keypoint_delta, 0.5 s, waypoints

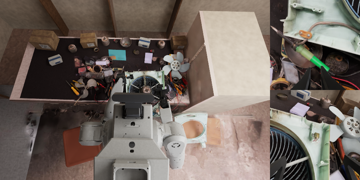R 250 1168 444, 0 35 94, 96 -28 10, 89. L -110 1175 506, -3 91 40, 23 40 -89, 15. Camera 1304, 1 95 32, 100 -1 0

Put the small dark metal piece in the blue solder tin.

R501498501504499500496501500 L478536476483501488493516463
